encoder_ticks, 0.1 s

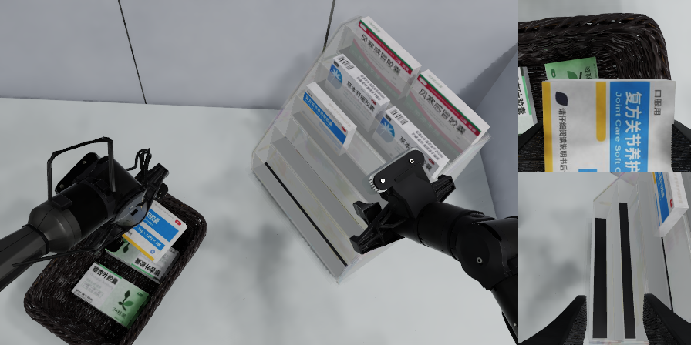R joints 15 62 -54 12 43 -28, 292 -196 286, 60 33 -73, 56 -82 9, 40. L joints -33 92 -65 18 57 -92, 314 175 176, 29 10 -95, 78 -61 17, 78. Camera -20 -7 897, 50 -3 -86, 1 -100 4
2216,2757,1437,2187,2540,1727,40,1670,3089,1312,2247,2692,999,78

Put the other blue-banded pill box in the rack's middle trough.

2229,2798,1358,2273,2644,1795,41,1629,3033,1320,2223,2619,1060,76
